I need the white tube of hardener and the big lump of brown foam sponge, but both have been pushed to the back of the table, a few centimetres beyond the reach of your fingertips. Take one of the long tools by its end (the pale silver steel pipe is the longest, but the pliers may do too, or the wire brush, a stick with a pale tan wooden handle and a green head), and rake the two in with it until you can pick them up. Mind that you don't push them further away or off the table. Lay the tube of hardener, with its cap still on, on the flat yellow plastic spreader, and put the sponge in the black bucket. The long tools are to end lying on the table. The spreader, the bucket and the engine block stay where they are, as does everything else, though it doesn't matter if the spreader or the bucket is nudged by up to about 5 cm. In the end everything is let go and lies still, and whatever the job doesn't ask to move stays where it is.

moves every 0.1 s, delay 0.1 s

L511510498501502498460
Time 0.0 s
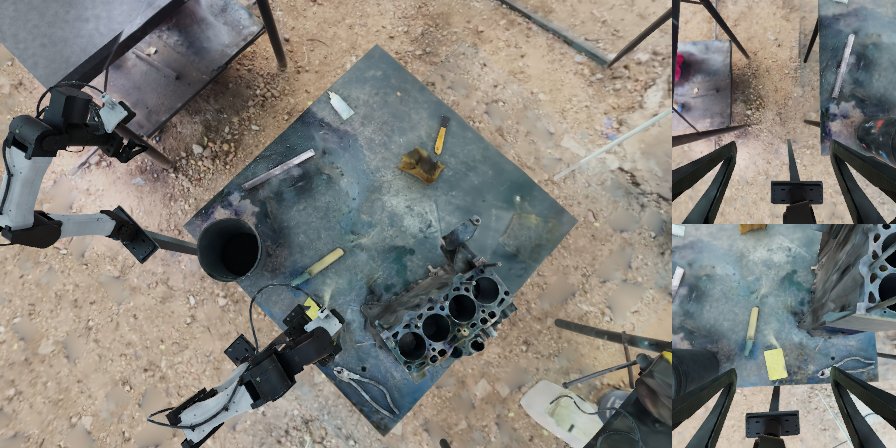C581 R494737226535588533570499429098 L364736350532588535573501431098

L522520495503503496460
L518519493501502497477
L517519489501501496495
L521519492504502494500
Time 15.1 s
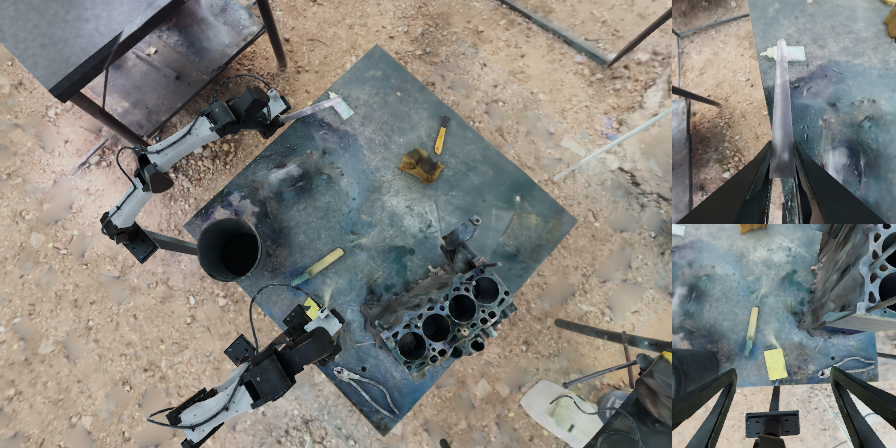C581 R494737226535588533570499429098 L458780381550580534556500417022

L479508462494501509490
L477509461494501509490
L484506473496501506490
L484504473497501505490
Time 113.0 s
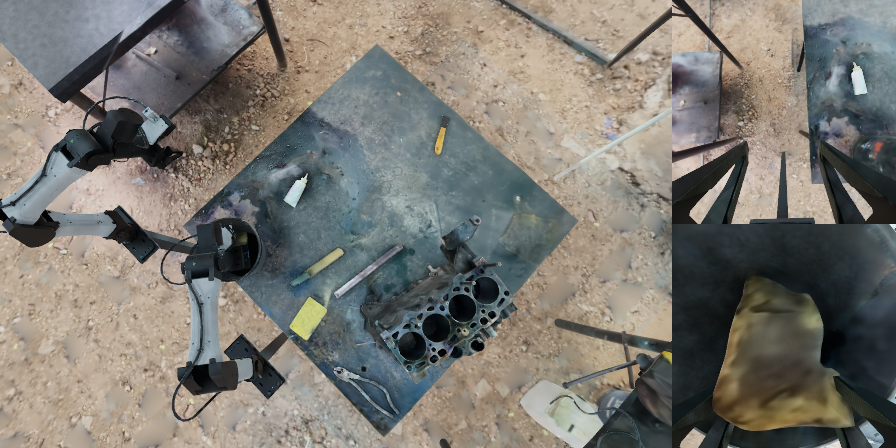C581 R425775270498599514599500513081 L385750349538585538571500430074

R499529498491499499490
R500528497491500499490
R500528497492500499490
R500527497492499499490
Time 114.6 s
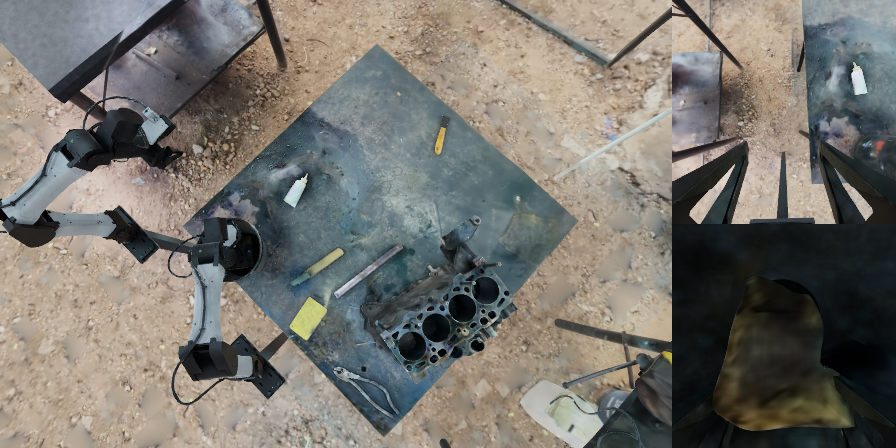C581 R425785270500600503599500513081 L385750349538585538571500430074

hold
hold
R500499500500500500514
R500499500500500500511
R500499500500500500509
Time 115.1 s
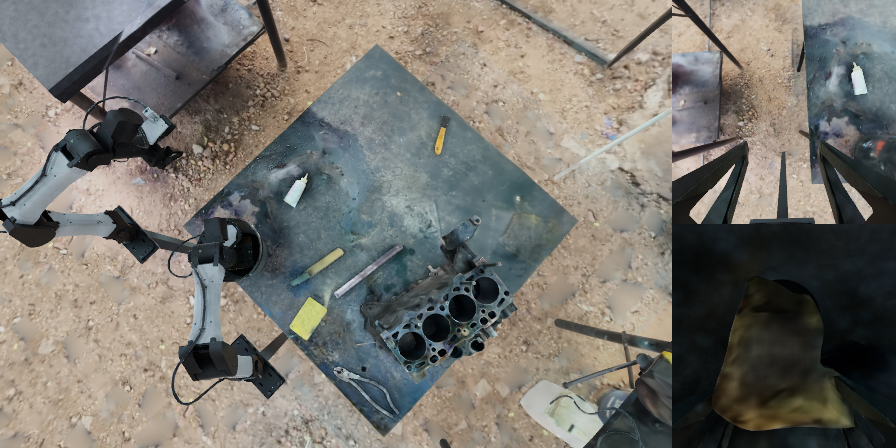C581 R425785270500600503599500513091 L385750349538585538571500430074

hold
hold
hold
R499486508504500500500
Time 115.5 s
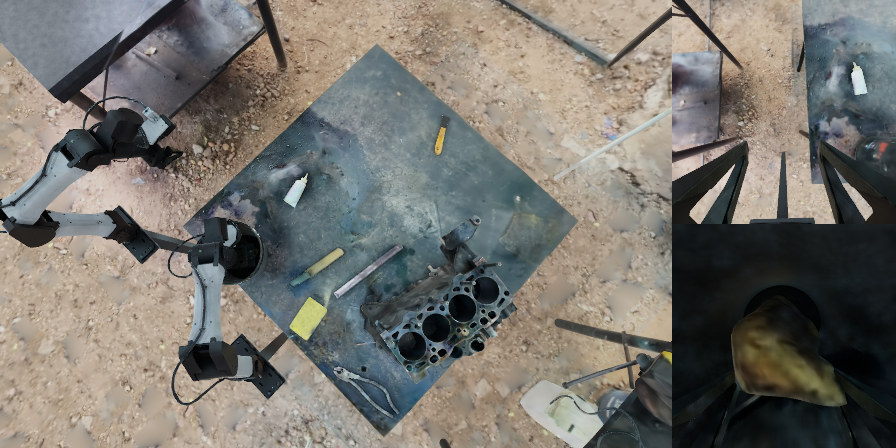C581 R425785270500600503599500513091 L385750349538585538571500430074

R498473515508500501500
R497450520516500502500
R497432520522499503500
R502420515524502503500
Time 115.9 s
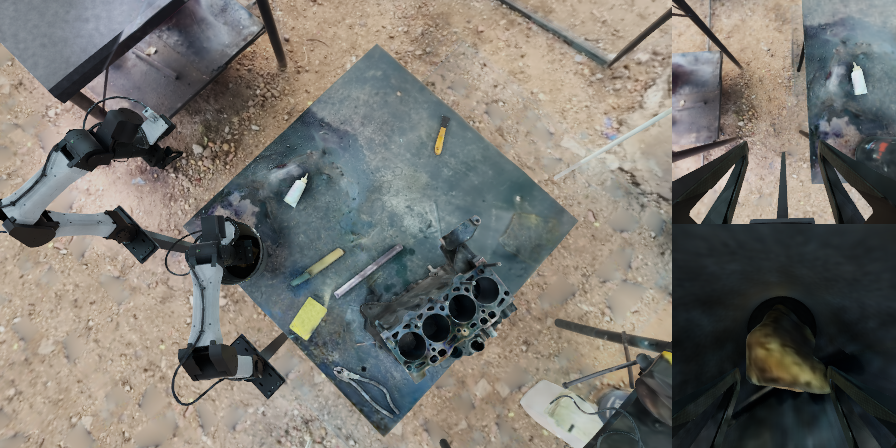C581 R424780273499600509599500513091 L385750349538585538571500430074

R506411512526504503500
R518422521524511502483
R529436530521517502483
R537461534514519501491
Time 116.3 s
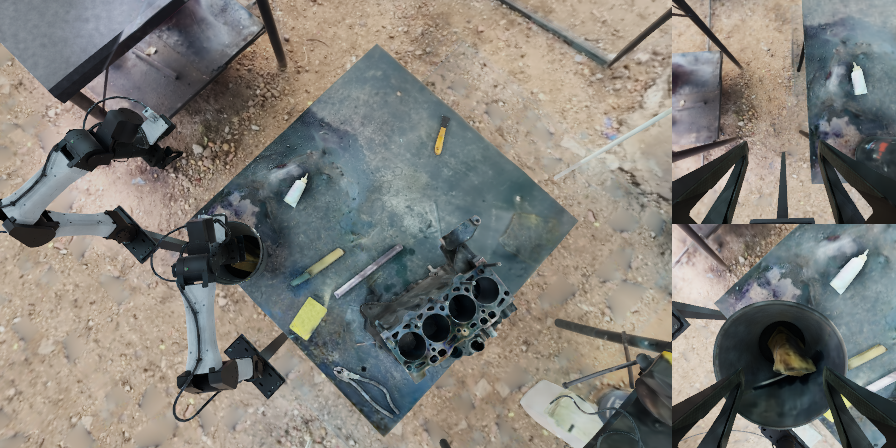C581 R426757279497595532600500510079 L385750349538585538571500430074

R538482535509517500500
R536498535504515499500
R526498526504512499500
R526495528506511499500
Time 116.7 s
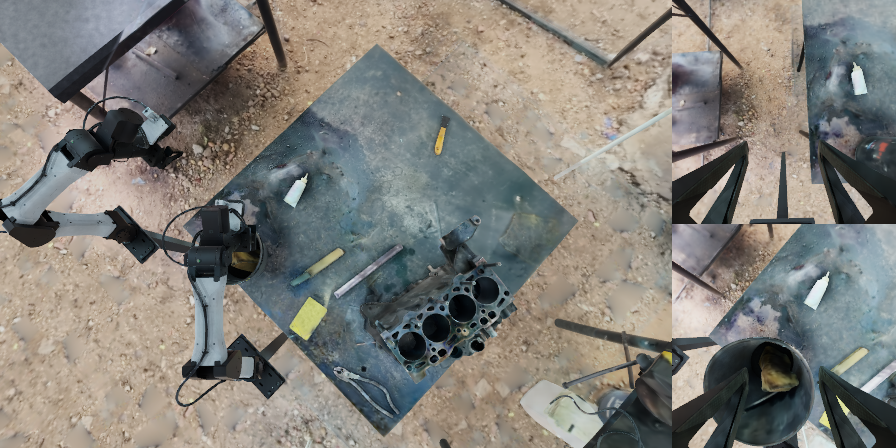C581 R436753289502592538600500494074 L385750349538585538571500430074

R528493530507511499500
R534496536507513499500
R528498527505511499500
R526502527505511499500
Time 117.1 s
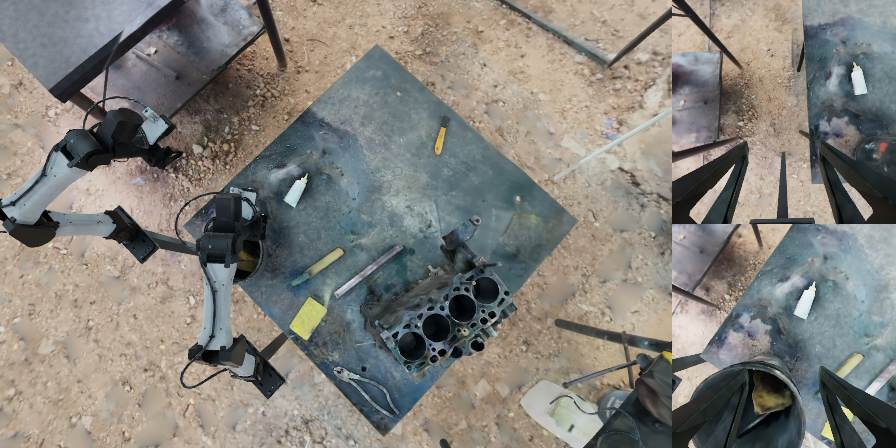C581 R445755298506591540599500484074 L385750349538585538571500430074

R527502530506511498500
R532506534506512498500
R527505525505510499500
R525509523505510499500
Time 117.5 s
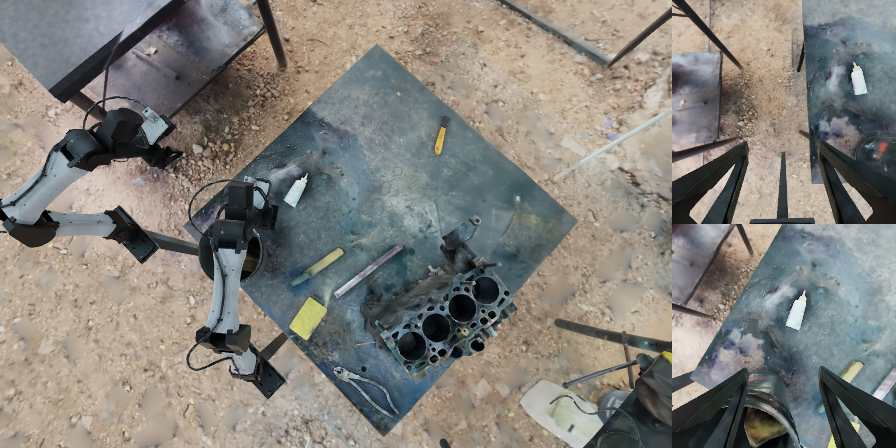C581 R450759306510591541597500477074 L385750349538585538571500430074

R523511525506510499500
R525518528505511498500
R521515520503509499500
R520518519503508499500
